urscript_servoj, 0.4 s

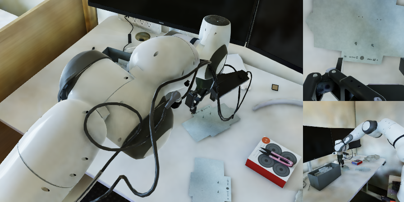R joints -32 52 22 -77 -20 125 -65, 701 -210 43, -2 0 -100, -87 50 2, 88. Camera -72 -336 915, 62 25 -74, 38 -93 0
servoj([-0.5657, 0.9042, 0.3831, -1.3482, -0.3573, 2.1753, -1.1393])
rq_move(0)

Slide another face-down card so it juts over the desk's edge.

servoj([-0.5289, 0.9727, 0.3580, -1.2805, -0.3492, 2.2015, -1.0415])
